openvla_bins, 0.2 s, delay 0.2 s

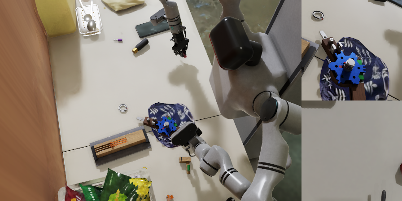R 151 -220 1613, 26 67 70, 73 -61 30, 12. L 148 131 1366, -13 -19 97, 77 -64 -2, 31. Camera 1385, 0 -45 -89

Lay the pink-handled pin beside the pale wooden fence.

127 143 120 128 130 130 0 129 128 128 123 122 157 122
